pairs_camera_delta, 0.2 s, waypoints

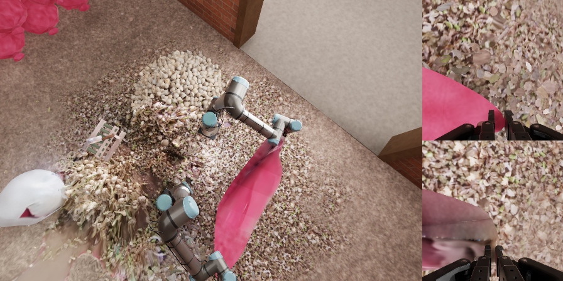R 601 -86 1741, 10 4 99, 45 -90 -1, 9. L 54 933 1438, -16 54 83, -43 71 -55, 16. Camera 1927, 0 -25 -97

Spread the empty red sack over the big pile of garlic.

R: position x=-3 y=-5 z=-79 rotation rx=+6.5 ry=+3.9 rz=+0.1 grip=-8 | L: position x=-2 y=-43 z=-41 rotation rx=-3.2 ry=-1.6 rz=+1.1 grip=-16
